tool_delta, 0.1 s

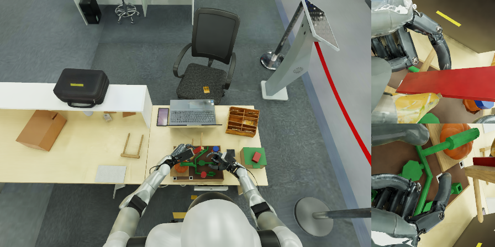R 128 1128 333, -98 4 -19, -19 0 98, 38, tips 26 105 128, 18 150 137, 2 107 74, -20 110 78, -39 109 74. L 43 1095 378, 86 50 -8, -3 -11 -99, 29, tips 56 -112 115, 58 -148 129, 28 -105 68, 7 -114 72, -12 -119 68. Camera 1291, -1 89 46, 100 1 0

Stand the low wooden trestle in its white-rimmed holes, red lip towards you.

R503501491498505502498i500500500m500500500r500500500 L513512513503507498471t500500500i500500500
